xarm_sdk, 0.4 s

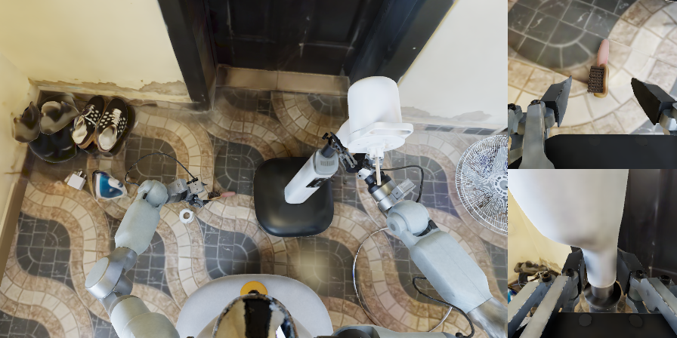R 549 -231 666, 83 56 -1, 55 -82 -17, 31. L 505 192 104, 20 -55 -81, -95 -33 -1, 68. Camera 152 3 1675, 28 0 -96, 0 -100 0
right.set_servo_cartesian([549.4, -231.4, 666.1, -93.3, -80.0, -52.6])
right.set_gripper_position(282)
left.set_servo_cartesian([505.2, 192.2, 104.0, -179.5, -35.4, -71.2])
left.set_gripper_position(629)

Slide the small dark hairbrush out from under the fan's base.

right.set_servo_cartesian([551.6, -215.2, 655.6, -107.9, -81.1, -39.3])
right.set_gripper_position(94)
left.set_servo_cartesian([505.4, 192.2, 104.2, -179.5, -35.4, -71.2])
left.set_gripper_position(634)
